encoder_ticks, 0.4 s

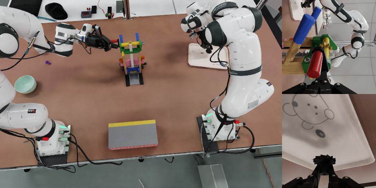R joints 24 41 -22 -98 -14 101 -35, 515 -594 72, -49 -51 -71, 72 -70 0, 21. L joints -1 23 -21 -120 -82 96 51, 413 88 291, -37 -93 -1, -1 0 100, 0. Camera -264 -18 1050, 42 -2 -91, -8 -100 -1
2323,2515,1798,935,1885,3198,1655,21,2033,2307,1809,677,1111,3137,2630,0

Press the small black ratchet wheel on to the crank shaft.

2317,2457,1822,921,1952,3171,1604,0,2033,2307,1809,677,1111,3137,2630,0
